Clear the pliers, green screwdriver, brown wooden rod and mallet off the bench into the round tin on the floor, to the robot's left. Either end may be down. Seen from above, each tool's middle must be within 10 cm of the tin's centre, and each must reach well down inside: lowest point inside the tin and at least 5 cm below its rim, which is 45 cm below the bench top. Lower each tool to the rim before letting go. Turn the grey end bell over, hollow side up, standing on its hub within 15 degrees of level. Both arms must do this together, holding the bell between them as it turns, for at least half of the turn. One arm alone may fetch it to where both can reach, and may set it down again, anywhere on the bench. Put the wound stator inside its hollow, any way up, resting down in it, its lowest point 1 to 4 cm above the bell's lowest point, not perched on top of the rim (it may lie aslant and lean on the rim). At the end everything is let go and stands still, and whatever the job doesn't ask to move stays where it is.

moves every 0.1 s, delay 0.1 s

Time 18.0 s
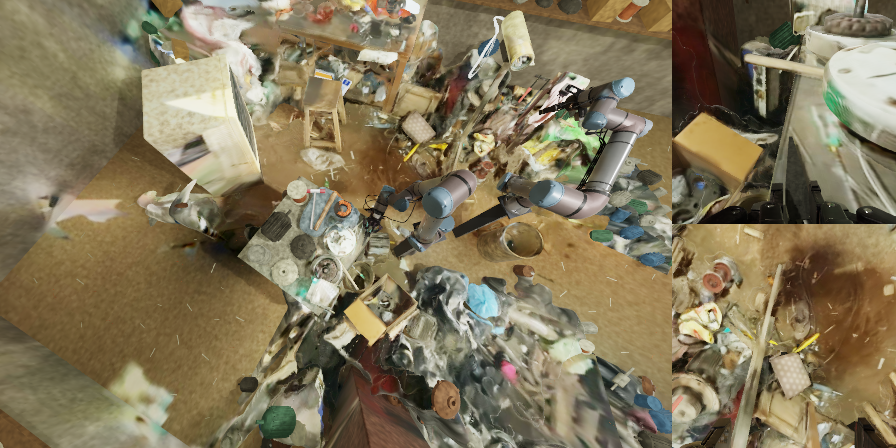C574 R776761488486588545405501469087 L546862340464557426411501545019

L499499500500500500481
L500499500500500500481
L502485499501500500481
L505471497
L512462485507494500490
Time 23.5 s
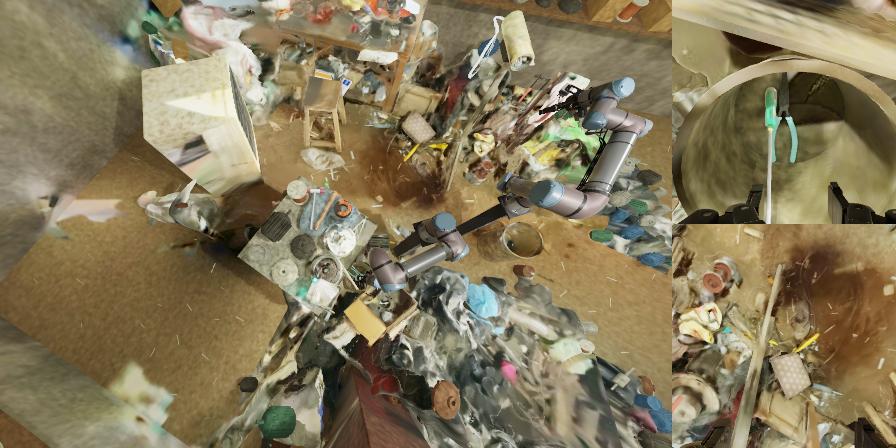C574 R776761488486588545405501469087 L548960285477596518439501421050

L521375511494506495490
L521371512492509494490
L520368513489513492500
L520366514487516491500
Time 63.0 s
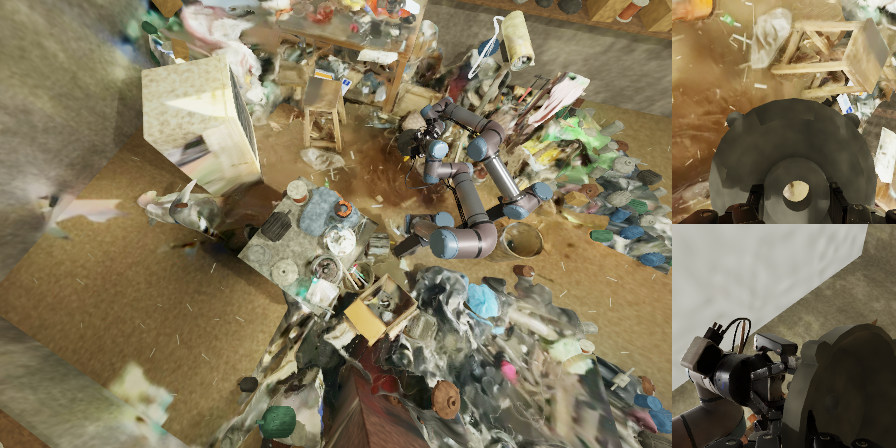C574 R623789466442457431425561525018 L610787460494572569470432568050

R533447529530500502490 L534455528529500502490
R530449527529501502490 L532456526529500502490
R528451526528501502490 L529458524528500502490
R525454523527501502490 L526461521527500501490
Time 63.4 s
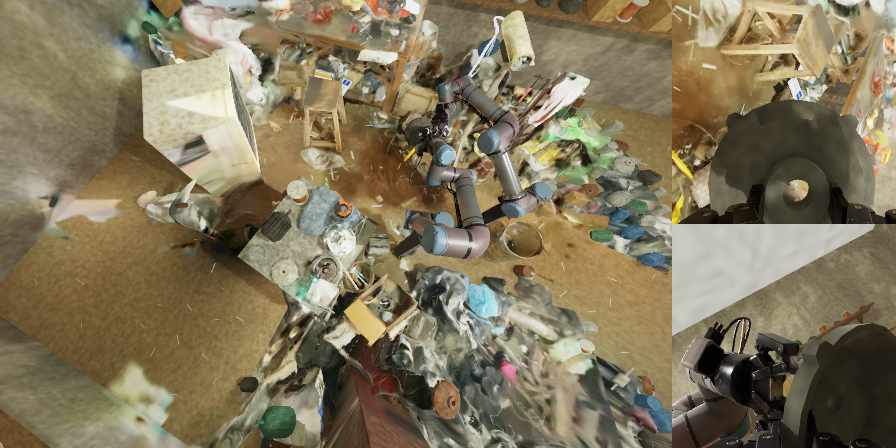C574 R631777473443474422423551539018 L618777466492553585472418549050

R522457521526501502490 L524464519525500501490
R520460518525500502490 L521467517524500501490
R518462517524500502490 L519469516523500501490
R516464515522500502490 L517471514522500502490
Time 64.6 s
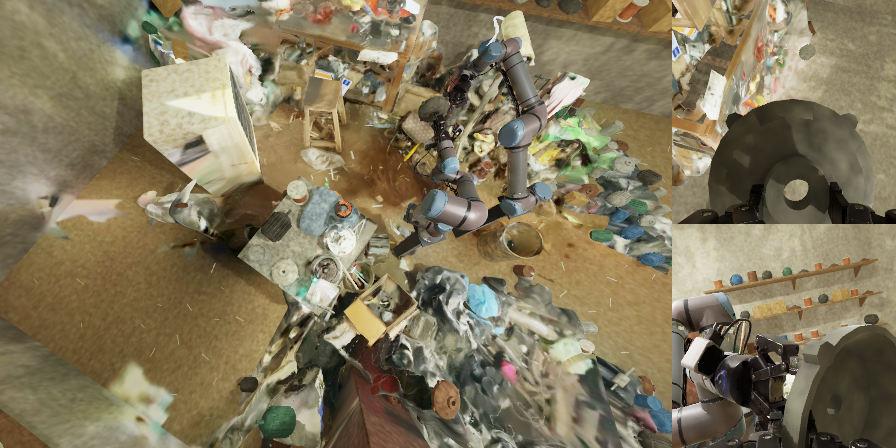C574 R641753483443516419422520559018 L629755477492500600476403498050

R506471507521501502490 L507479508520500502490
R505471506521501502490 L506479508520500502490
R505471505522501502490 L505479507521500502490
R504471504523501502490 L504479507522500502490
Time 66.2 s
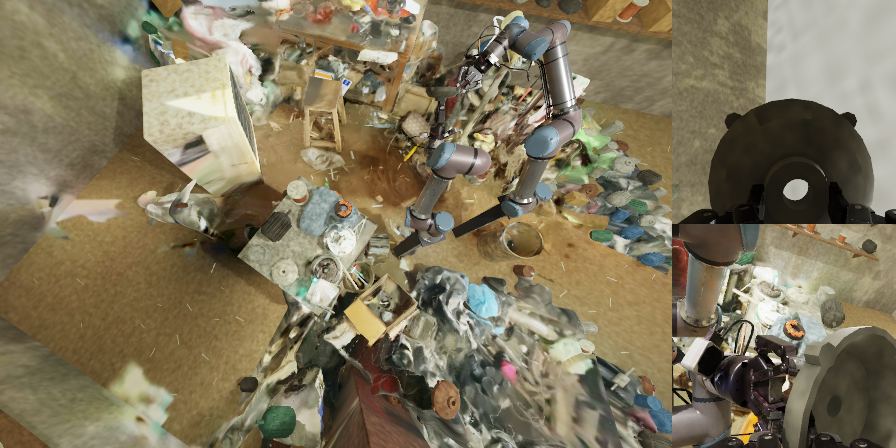C574 R639729483440567456422465552017 L626733481494425566482436426050

R480478486530500503490 L479487494529500503490
R477480484530500503490 L476488492529500503490
R475481483530500504490 L474489491529500503490
R472482481531500504490 L471490490529500503490
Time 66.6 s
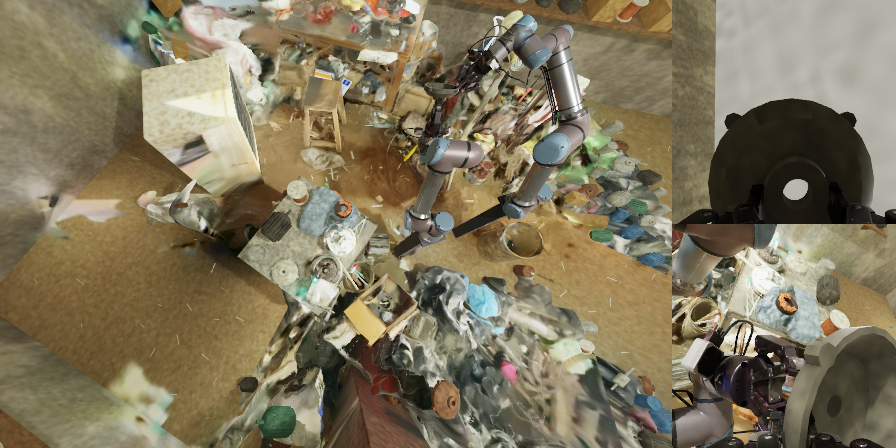C574 R634725480439575474423452541017 L621729479496411546483456412050

R470483480531500504490 L469490489530500503490
R468485479531500504490 L467492487529500503490
R467486478530500504490 L466493487529500502490
R470488479526500503490 L468495487525500502490
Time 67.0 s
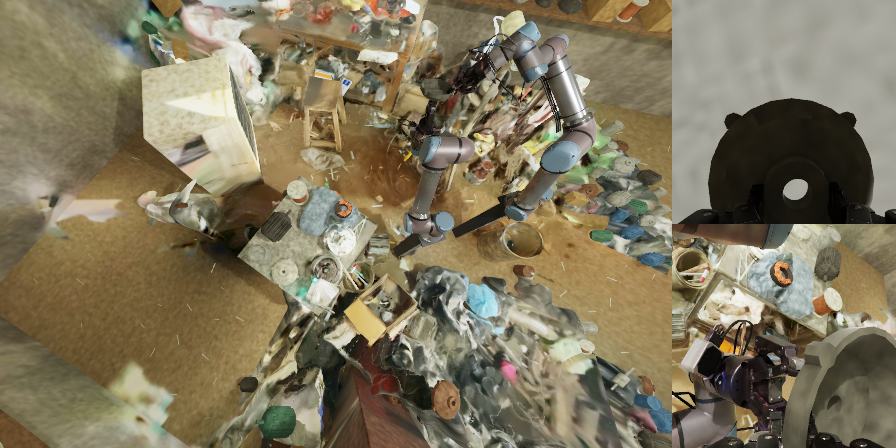C574 R627723476438578493424441528017 L614726476498402522484479404050

R472490480523500503490 L471497489522500502490
R478491484518500503490 L477498491517500502490
R483492487514500503490 L482499493513500501490
R489492490509500502490 L488500496508500501490
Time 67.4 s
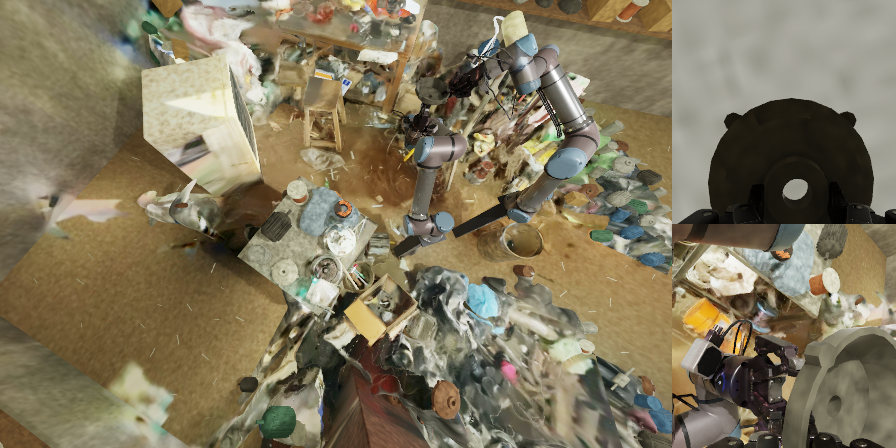C574 R620722472437577507425436517018 L607725473500400504484496401050

R494493493506500502490 L493501499504500500490
R497493495503500502490 L496501500
R499493496 L498502501
R500493497 L499502502
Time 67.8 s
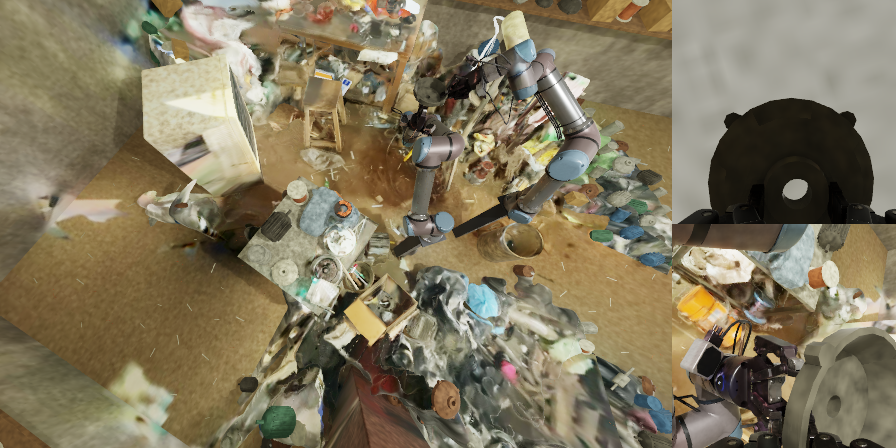C574 R619722471436576511425435514018 L606725472500400500484500401050

R500494497 L499502502
R501494497 L499502502
R501493497 L499501502
R501493497 L499501502499500500519
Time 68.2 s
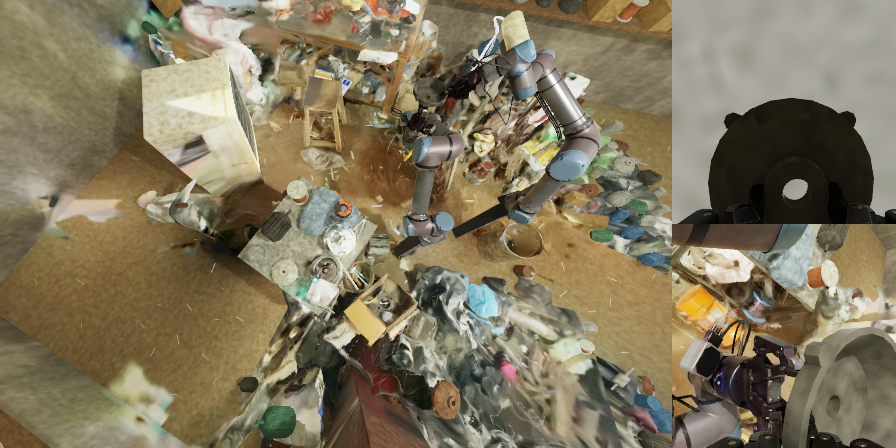C574 R619722471436576511425435514018 L606725472500400500484500401050

R501493497 L499502502499500500519
R501493497 L499514501498500500519
R501493497 L498526500497500501519
R501494498 L496530492487500502515
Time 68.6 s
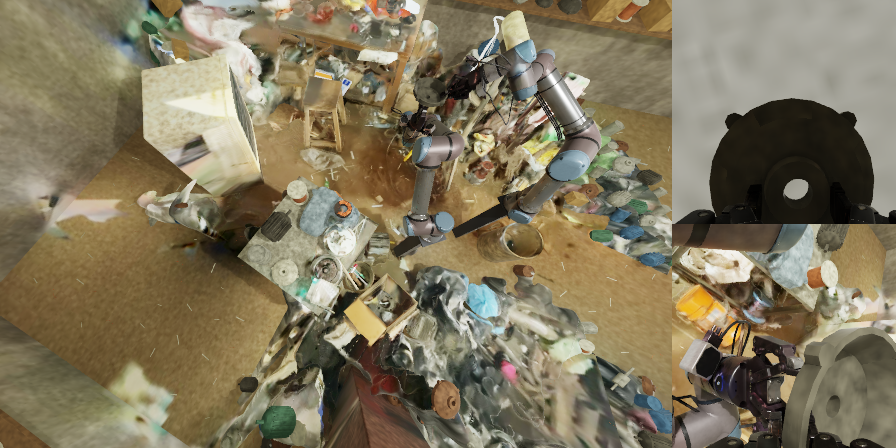C574 R619721470436576511425435514018 L606727472500400500484500401068

R500495499 L495529484478500504500
R500496499 L492523474465500505478
R500497500 L491514464456500507478
R500498500 L490507458449500508478
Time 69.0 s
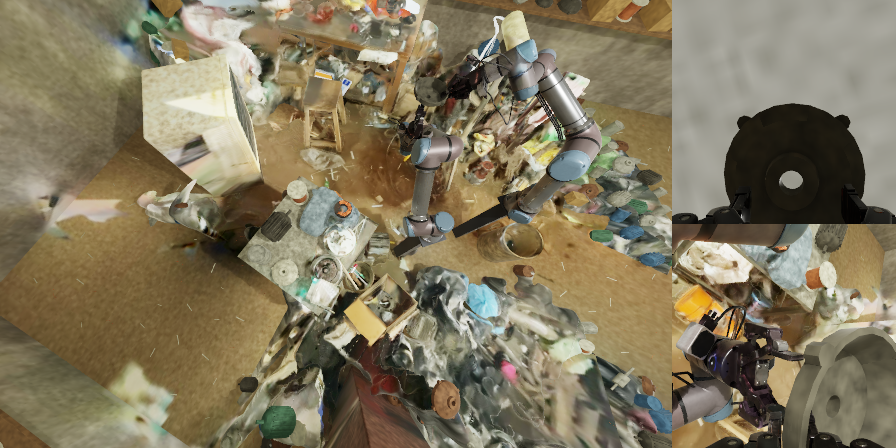C574 R619721470435575511426434514018 L604733468504402520484479403068

R500498500 L490501454445500508490
R500498500 L491497454444500508491
L492494454445500508500
L494492460449500507500
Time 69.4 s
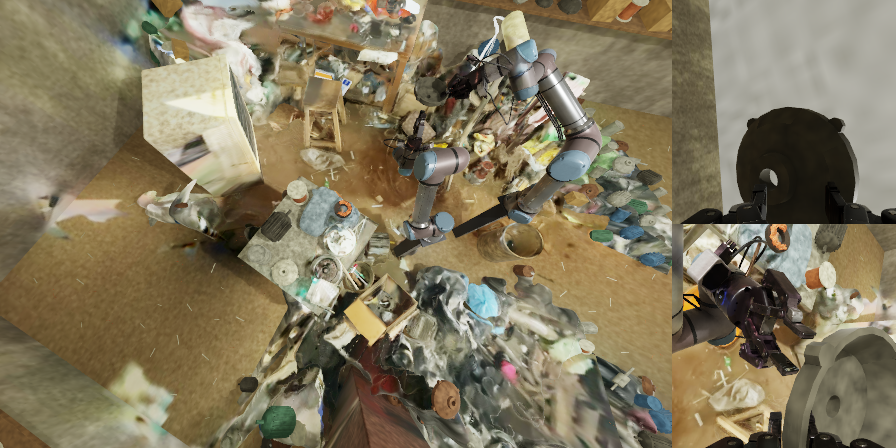C574 R619720470435575511426434514018 L602731458510422561488438423046

L495491465454500506500
L497489472459500505500
L498487478463500505500
L498485484466500504500
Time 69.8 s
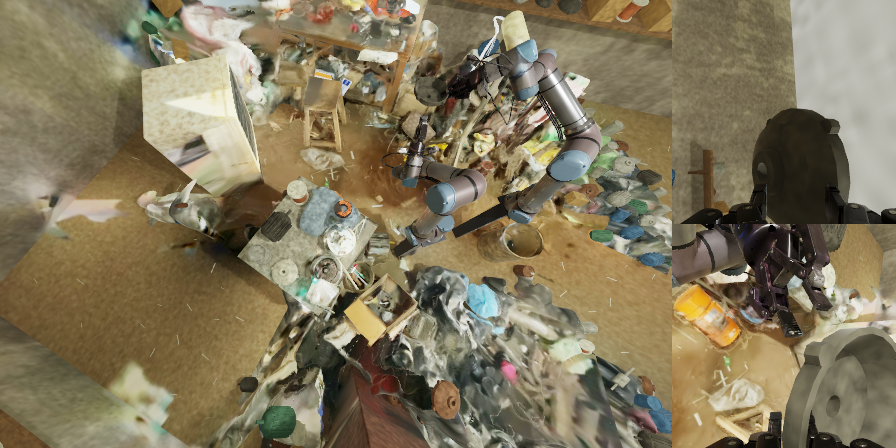C574 R619720470435575511426434513018 L601728450514451586492413451046

L499483487468500504500
L499483490470500504500
L499481491472500504500
L499481492473501504500
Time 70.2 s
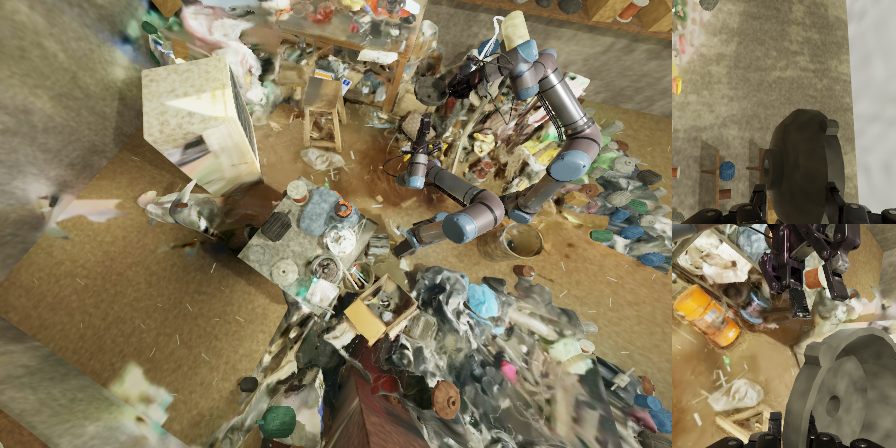C574 R619720470435575511426434513018 L600724448515475596496403476046

L500481492474501504500
L500481493474501504500
L500482494475500504500
L500483495474500504500
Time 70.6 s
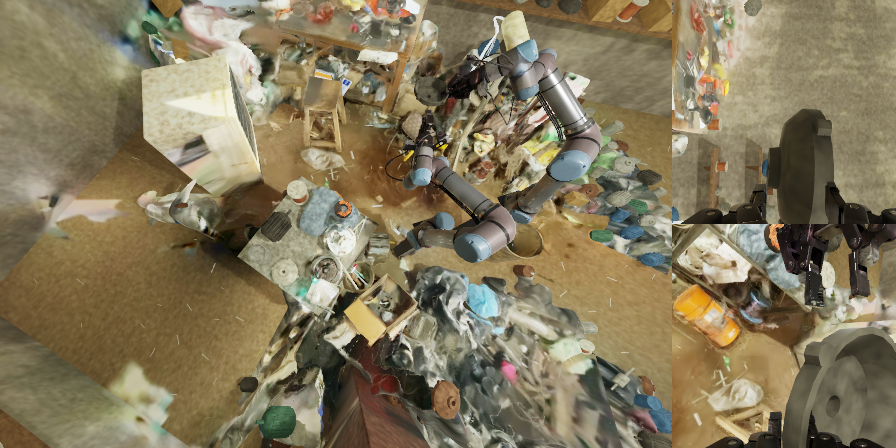C574 R619720470435575511426434513018 L600719447516497599499400497046

L500485496474500504500
L501487498473500504500
L501488500472500504500
L502490503470500505500
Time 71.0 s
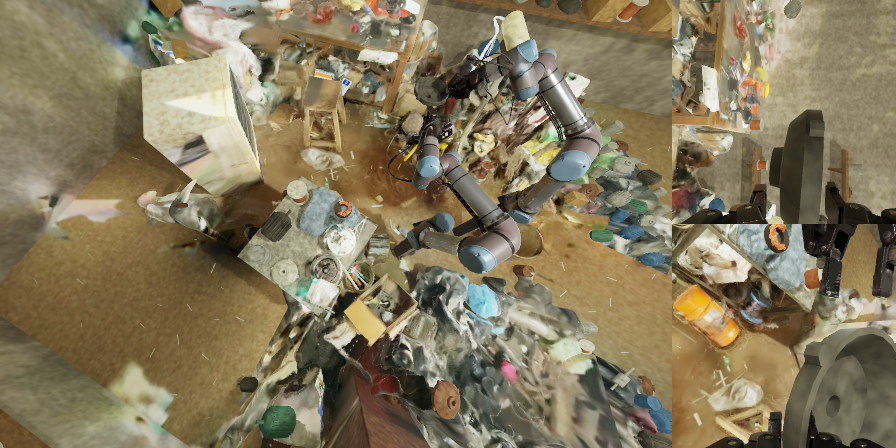C574 R619720470435575511426434513018 L600715446516519597502402519046

L502492505468501505500
L503494507466501506500
L503495508464501506500
L503497509463501506500
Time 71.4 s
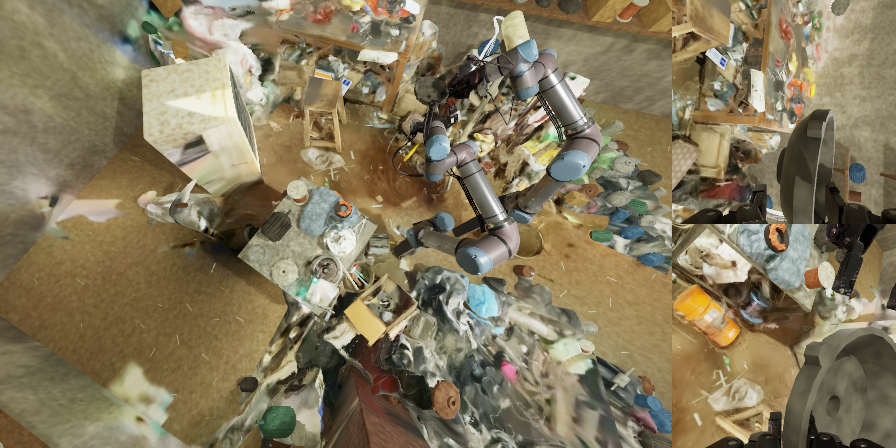C574 R619720470435575511426434513018 L600713448515545588506411544046

L503497509463501506500
L503497507467501506500
L502498506472500505500
L502499504480500504500
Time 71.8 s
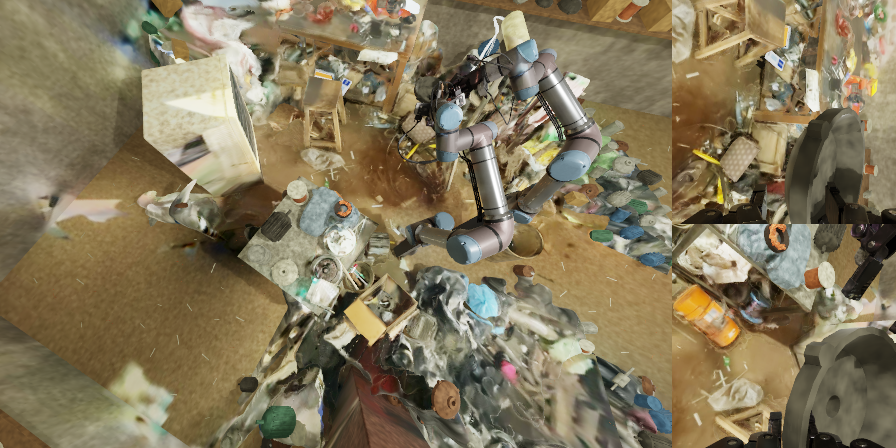C574 R619720470435575511426434513018 L601711451512569572510427568046

L501500502488500502500
L500501501493500501500
L500501500496500500500
hold
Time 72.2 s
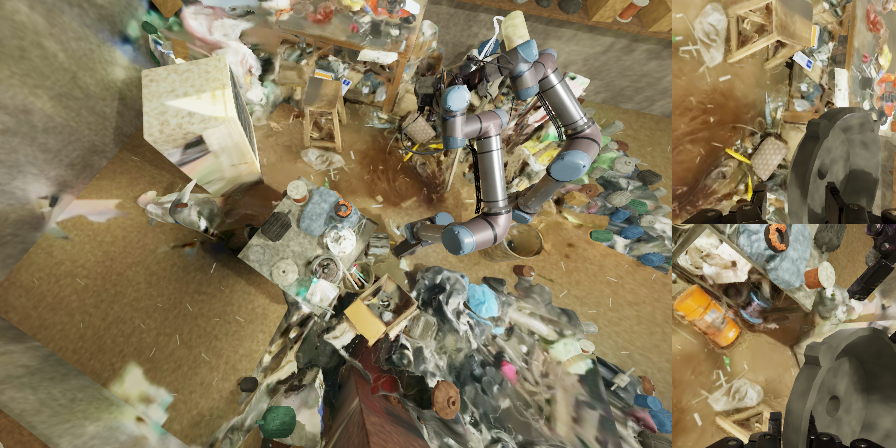C574 R619720470435575511426434513018 L601711451511576564512435575046

hold
hold
hold
hold
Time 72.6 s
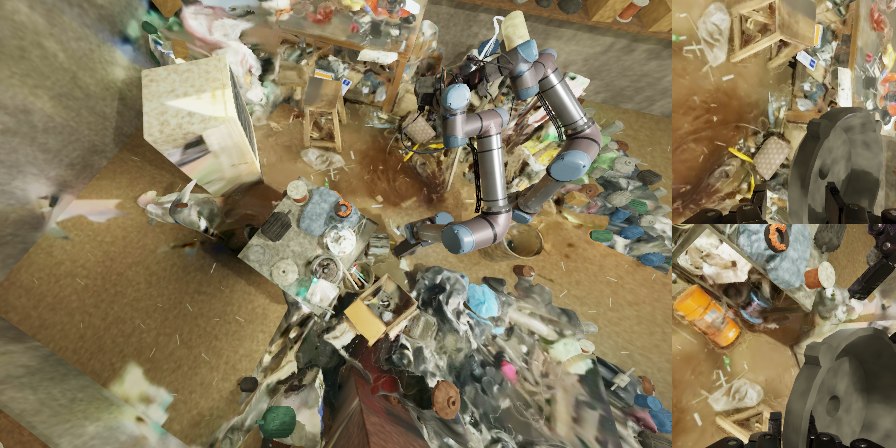C574 R619720470435575511426434513018 L601711451511576564511435576046

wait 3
L502506506501500501500
L503511511
L504515515
L504517515
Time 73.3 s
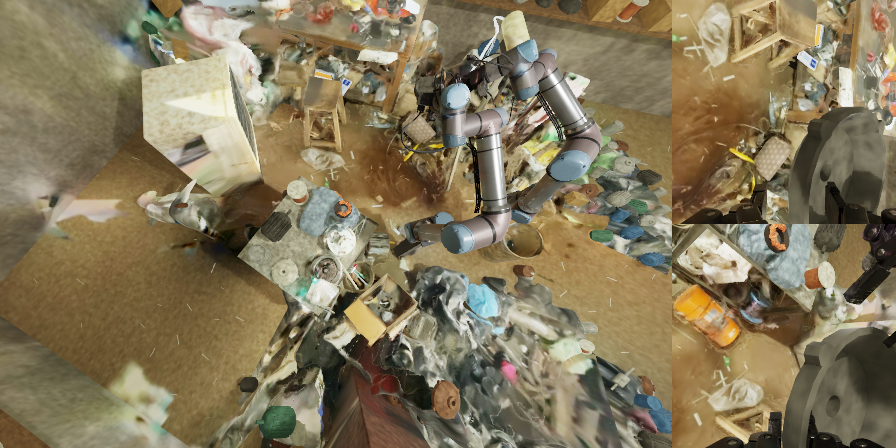C574 R619720470435575511426434513018 L601713453511576564512436576046

L504517515
L503517514
L503517514
L503517514
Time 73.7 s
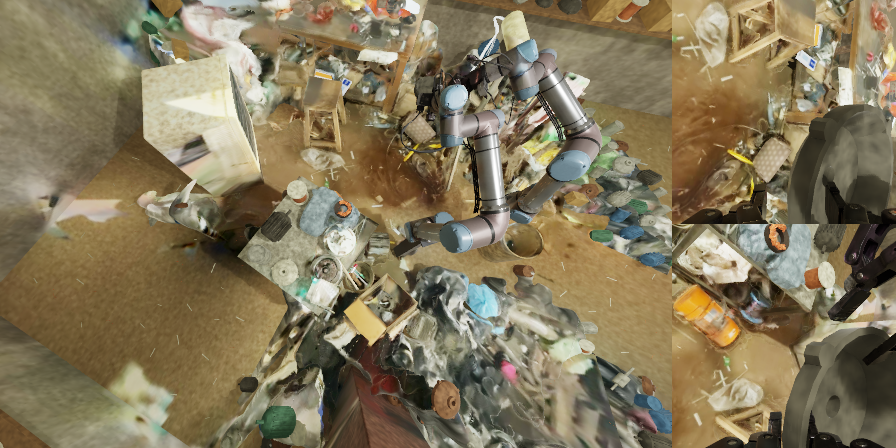C574 R619720470435575511426434513018 L602717456510576564512435575046

L502513511500500501460
L501509507500500501460
L500505504500500501460
L500503502
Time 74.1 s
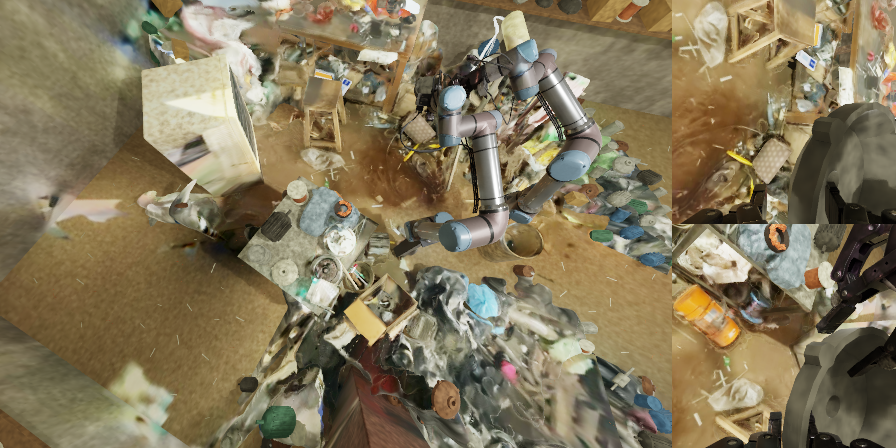C574 R619720470435575511426434513018 L603720459510576564513435575032

L500501501500500500468
L500501500499500500482
L500501500500500500481
L500500500500500500481
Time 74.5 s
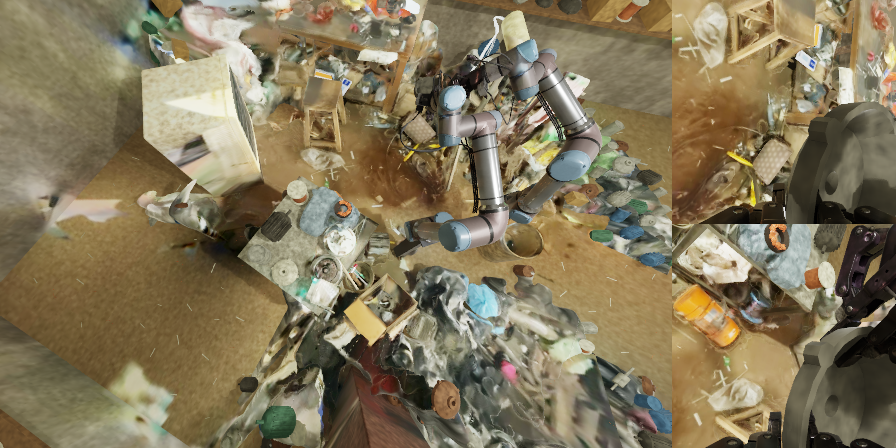C574 R619720470435575511426434513018 L603720459510576564513436575018

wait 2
R500500500500500500528
R500500500500500500528
R500500500500500500528
R500500500500500500528
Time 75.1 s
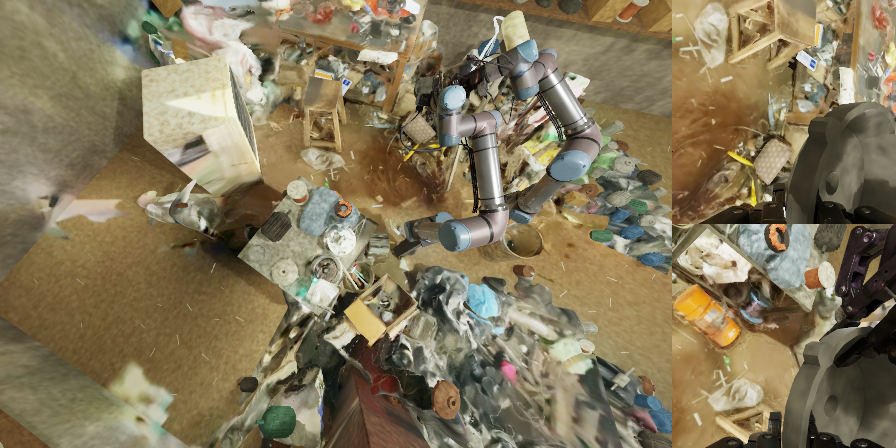C574 R619720470435575511426434513019 L603720459510576564513436575018

R509490498500500499526
R518480497500500499510
R532470497
R544463497
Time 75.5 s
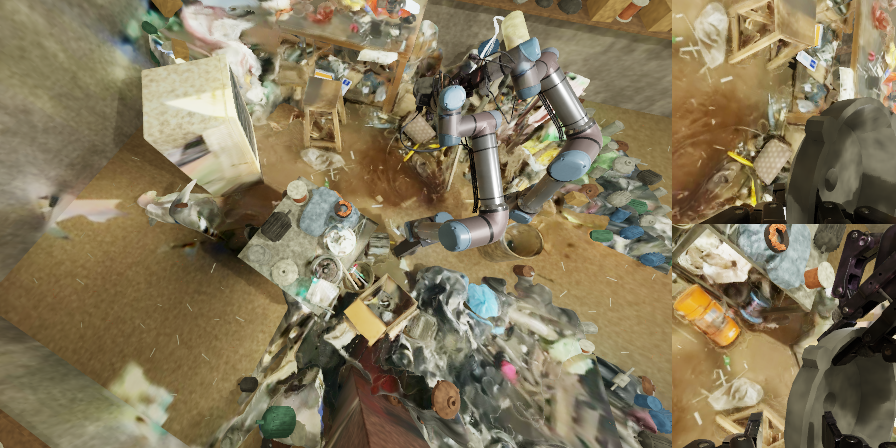C574 R621717470435575511426434513046 L603720459510576564513436575018

R556469502 L489504491
R564476506 L478509483
R570486511 L458517468
R573494514 L442523456
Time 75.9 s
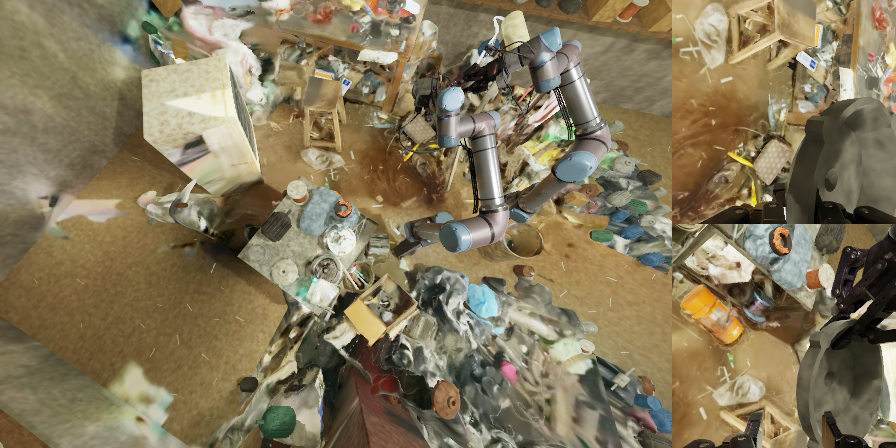C574 R635709471435575511426434513046 L599721457510576564513435575018

R567498514 L428529445
R559500513 L419533438500499500490
R542502509 L415536433499497499490
R527502505 L413539430499495499490
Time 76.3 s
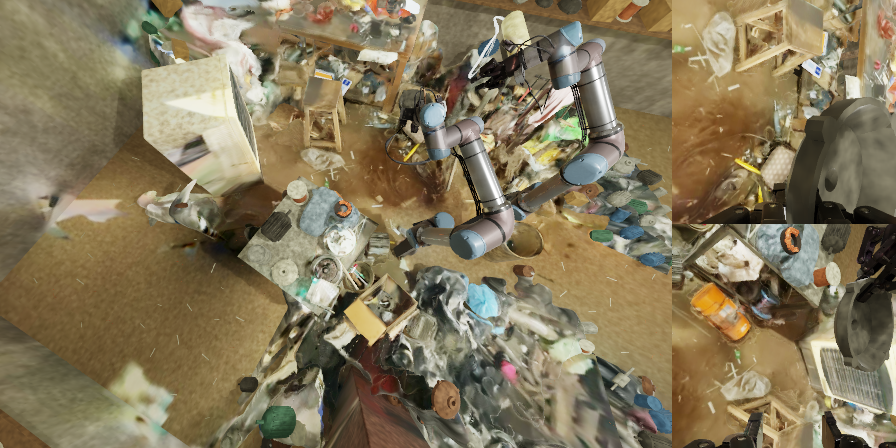C574 R651708474435575511426434513046 L582728443509576564513435575018

R515502502 L413541428499492499490
R507502501 L413543427499489499490
R503502500 L414546426498485498490
R501502500 L415547425498482498490
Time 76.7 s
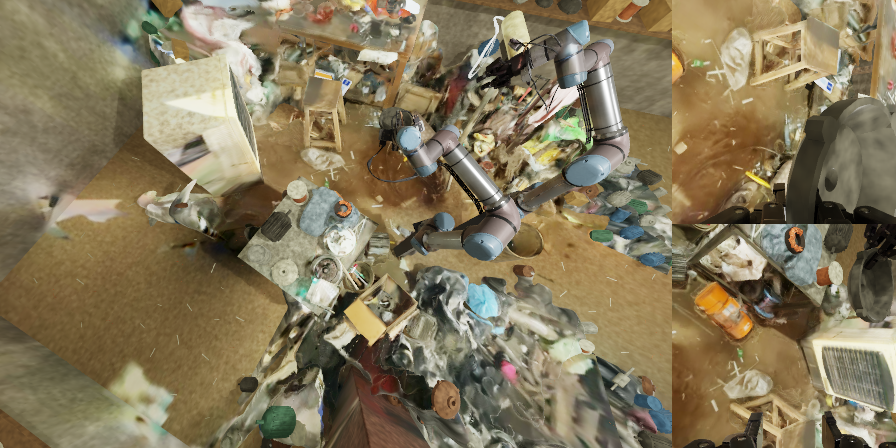C574 R654708475435575511426434513046 L561738426505577564507436577018

R500502500 L417549424498477498490
R500502500 L418550423498474498490
R500502500 L420552422497470497490
L421553421497467497490
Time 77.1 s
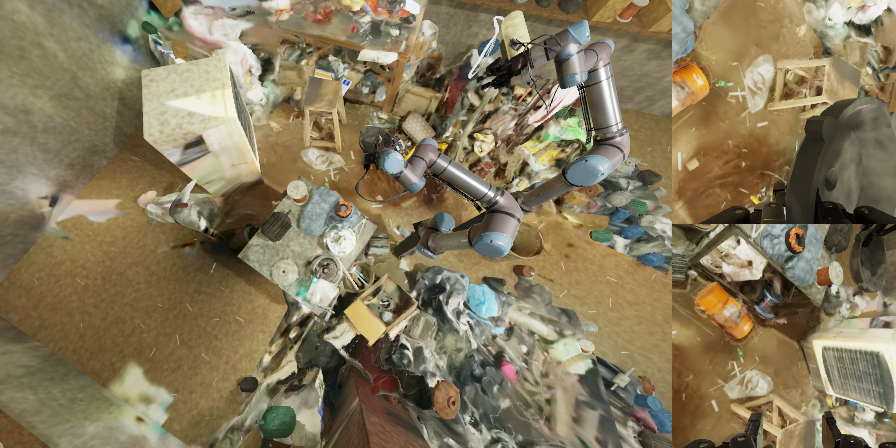C574 R654708475435575511426434513046 L540749409494578563491437577018

L422555421496465497490
L423555420496463497490
L424556420496462497490
L424556419497461497490
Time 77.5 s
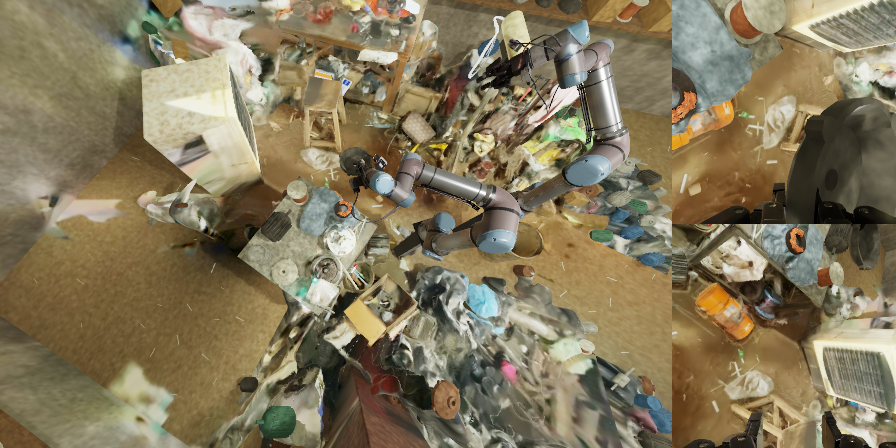C574 R654709475435576511426435513046 L521762390478580556467440573018

L424556419497461497490
L424556419497461496490
L424556419497461496490
L424556419497461496490
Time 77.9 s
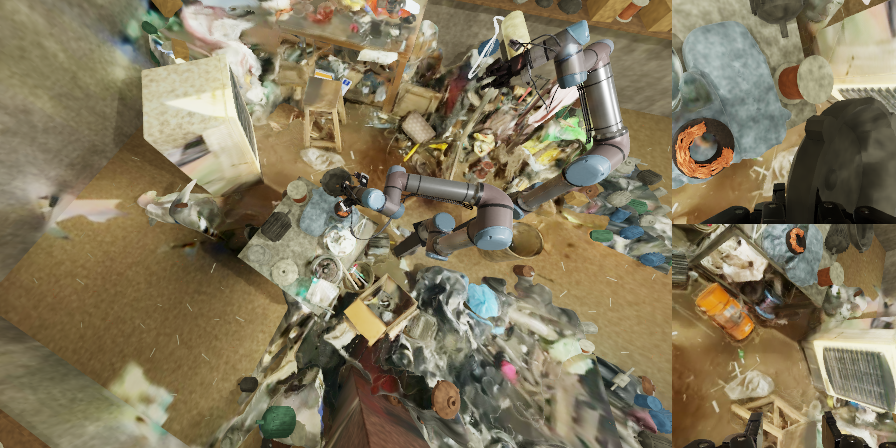C574 R654709475435576511426435513046 L503775371464582544444443560018

L425557419496461497490
L425556419496461497490
L424555419496461497490
L424555419496461497490
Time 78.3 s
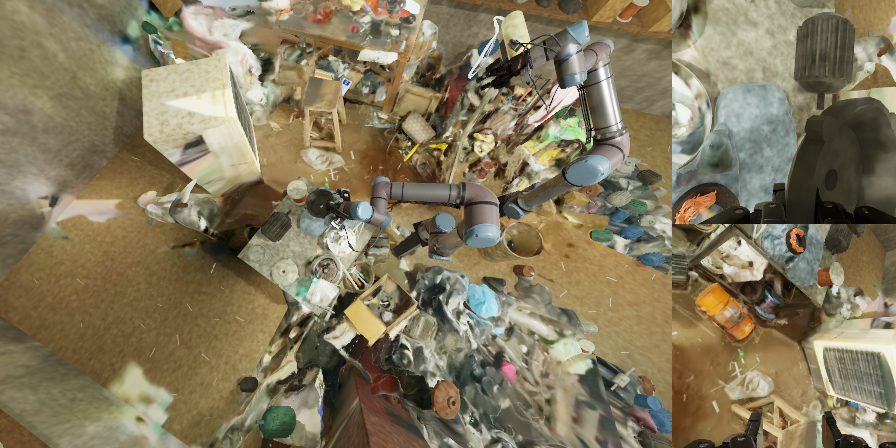C574 R654709475435576511426435513046 L485789352455584528426447540018

L427559423497464497490
L430563426497466498490
L440566438497472498490
L449568447498477499490
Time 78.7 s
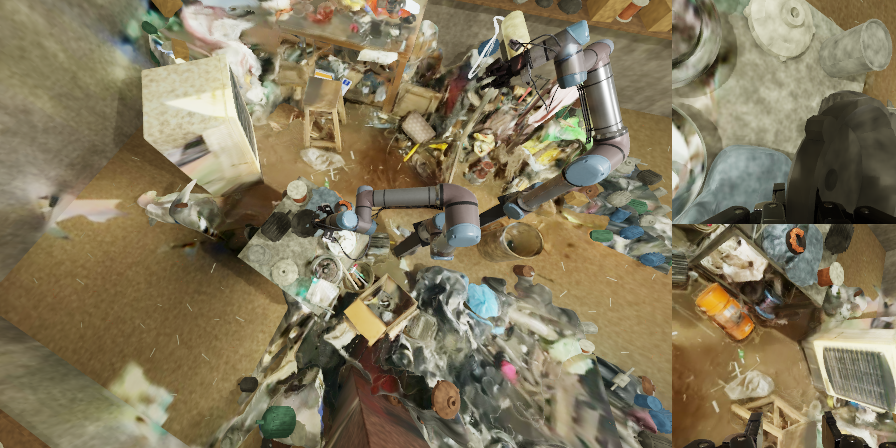C574 R654709475435576511426435513046 L467803333451586512416449518018

L459570459498483499490
L466572468499488499490
L473575476499492499490
L478577482499495500490
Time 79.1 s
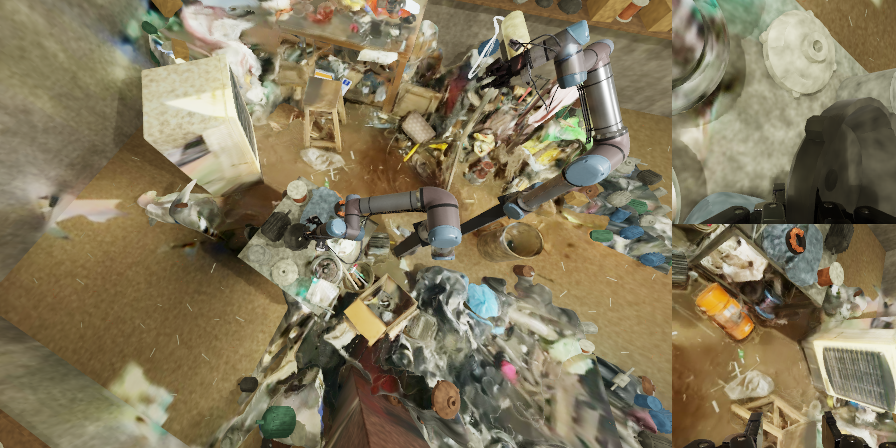C574 R654709475435576511426435513046 L458820324450587504414450507018

L481577486
L484578488
L488569490
L491560492
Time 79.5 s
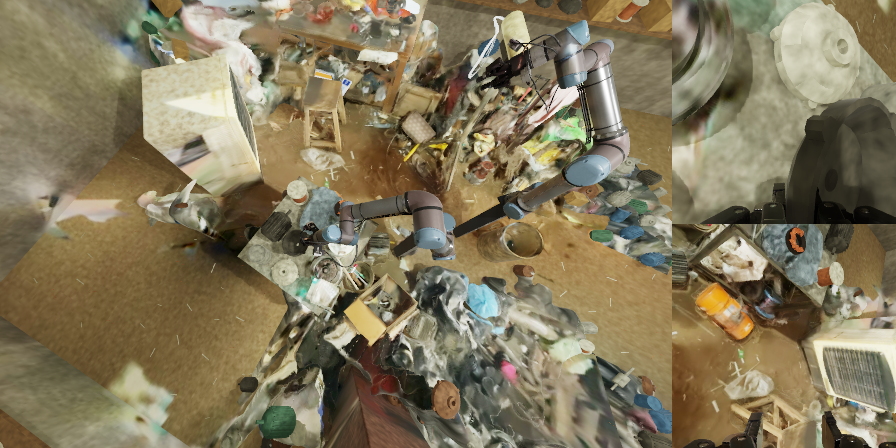C574 R654709475435576511426435513046 L453838321450586502414450505018

L494546494
L496536496
L498528497
L499524498
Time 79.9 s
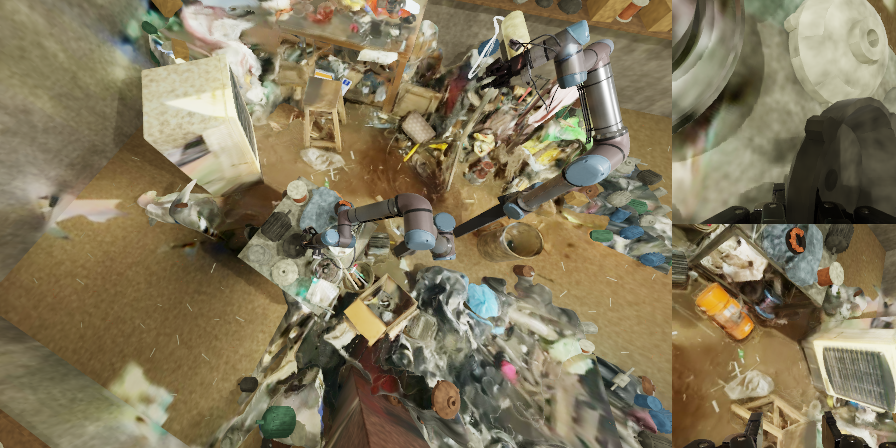C574 R654709475435576511426435513046 L451848320450586502414450505018

L500522499
L500521499
L501517499500500499514
L501513499500500499505
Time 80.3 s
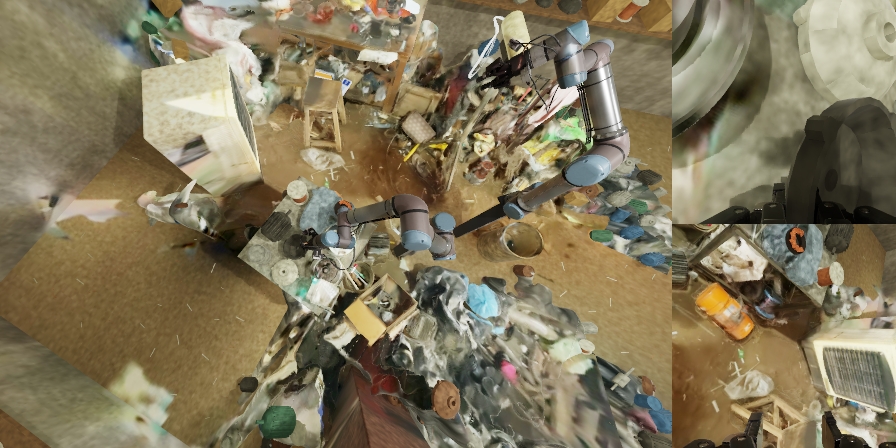C574 R654709475435576511426435513046 L451853320450586502414450505018

L501509499500500499510
L501506499500500499510
L501506499500500499510
L501505499500500499510
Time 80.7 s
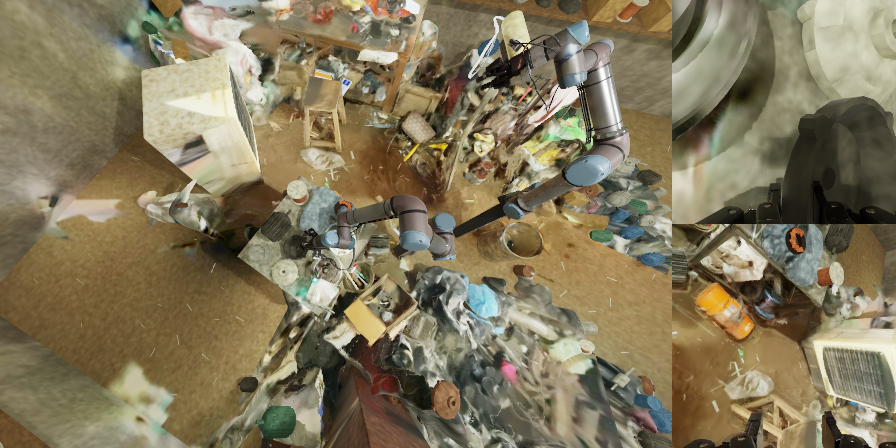C574 R654709475435576511426435513046 L451855320450586502414450505027

L501504499500500499513
L501503499500500500512
L500503499500500500507
L500502500500500500506
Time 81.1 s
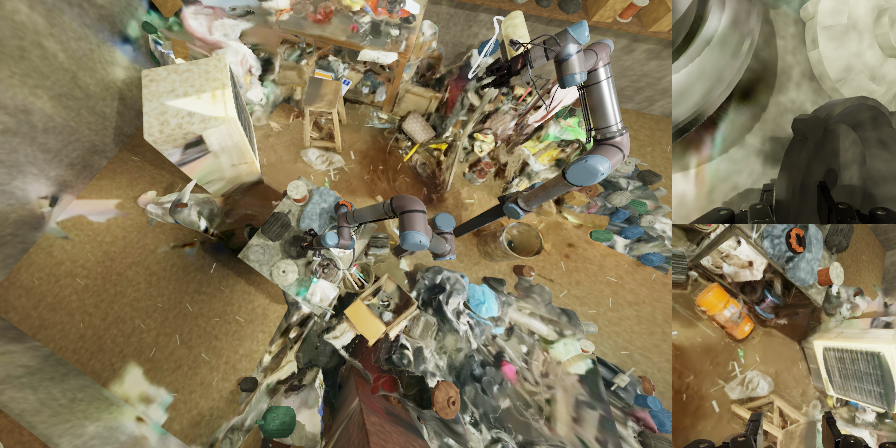C574 R654709475435576511426435513046 L451855320450587502414450505040

L501502500
L501502500
L501502500
L501502500
L501502500
L501502500
L501502500
L501502500
L501502499
hold
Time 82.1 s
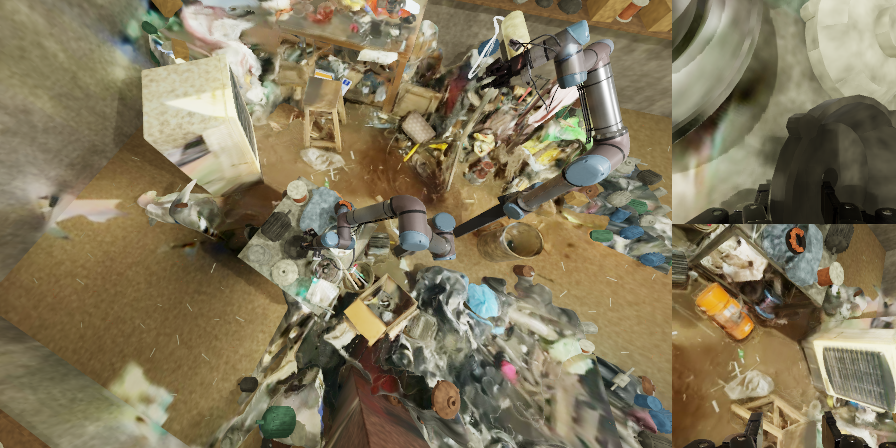C574 R654709475435576511426435513046 L451856320450587502414450505040

L506491499
L511481499
L515470500
L516459500
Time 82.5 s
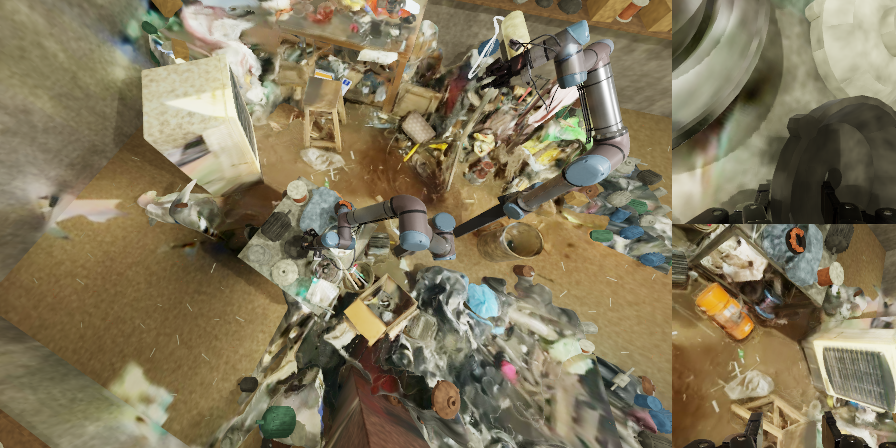C574 R654709475435576511426435513046 L453854320451587502413451505040

L514445503
L512432506
L512417511501498500500
L513406515501497499500
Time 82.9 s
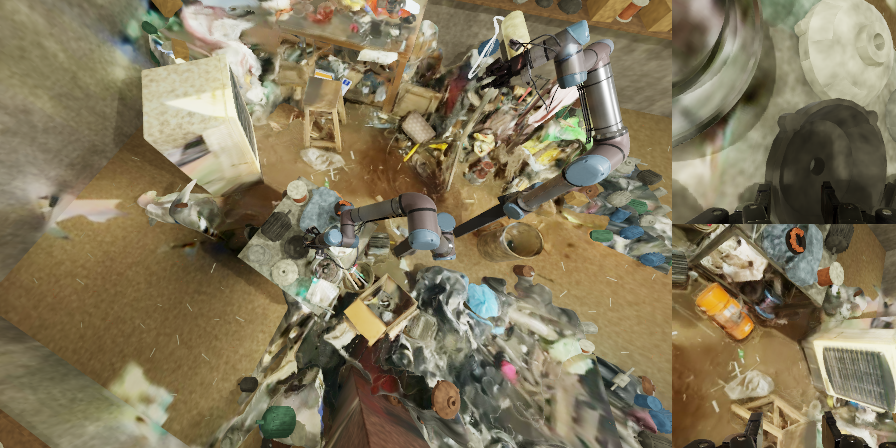C574 R654709475435576511426435513046 L457841320451587502413451505040

L521411524503486497460
L530420531505476495460
L538445536507466493460
L543466538508459491490
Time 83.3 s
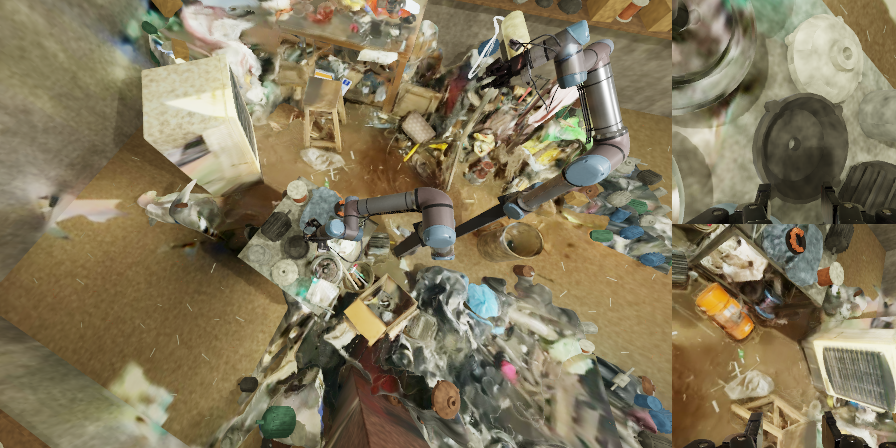C574 R654709475435576511426435513046 L462821326454589498412454492026

L547483538509455490474
L548494538509452490488
L549500539509451489500
L549502539509451489500
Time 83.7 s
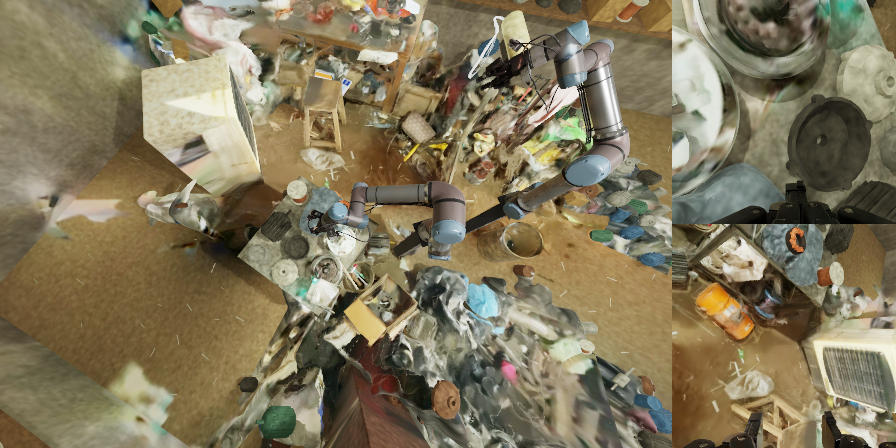C574 R654709475435576511426435513046 L473818336464593490418464456000

L549503539510451489500
L549504539510451489500
L549503539510451489500
L549503540510451490500
